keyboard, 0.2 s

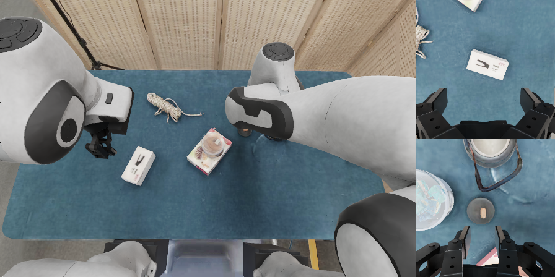R 158 719 360, 0 100 0, 11 0 -99, 30. L -227 526 214, 0 100 2, -7 2 -100, 85. Camera 851, 1 93 36, 100 -1 0

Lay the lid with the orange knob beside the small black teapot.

esc
